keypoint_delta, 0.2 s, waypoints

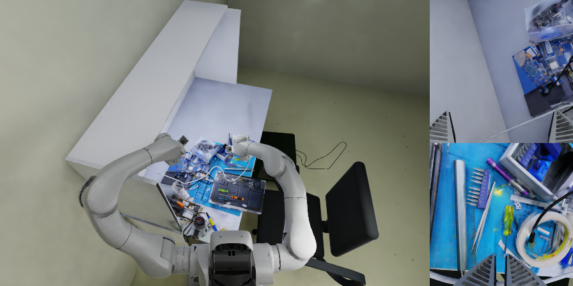R 149 1345 802, 14 95 27, 4 -27 96, 11. L -267 1043 657, -27 82 51, 67 54 -51, 119. Camera 1435, -2 82 57, 100 3 0

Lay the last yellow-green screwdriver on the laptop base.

R504522512500501495500499504 L501500499499500500500500501
